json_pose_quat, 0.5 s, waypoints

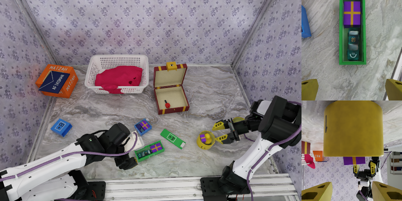R 208 -297 93, -3 87 -48, -100 -3 1, 42. L 130 95 99, 18 -46 -87, -93 -36 0, 73. Camera -122 35 848, 57 -4 -82, -4 -100 2
{"right": {"position": [0.208, -0.297, 0.093], "rotation": [0.350, -0.616, 0.602, 0.369], "gripper": 0.042}, "left": {"position": [0.130, 0.095, 0.099], "rotation": [0.145, 0.798, -0.545, 0.213], "gripper": 0.073}}

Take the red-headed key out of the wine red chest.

{"right": {"position": [0.208, -0.327, 0.119], "rotation": [0.349, -0.620, 0.595, 0.372], "gripper": 0.041}}
